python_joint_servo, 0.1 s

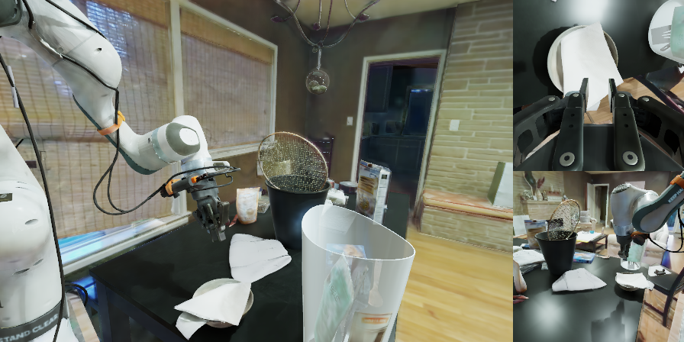R joints -2 -18 1 -154 -35 134 17, 394 -80 218, 3 -41 -91, 15 -90 41, 25. Camera 9 -604 547, 70 68 -21, 70 -71 2
arm.servo_j([-0.028, -0.309, 0.017, -2.696, -0.613, 2.334, 0.290])
arm.gripper.move(0.025)

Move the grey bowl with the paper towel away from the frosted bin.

arm.servo_j([-0.026, -0.243, 0.075, -2.734, -0.675, 2.392, 0.465])
arm.gripper.move(0.026)
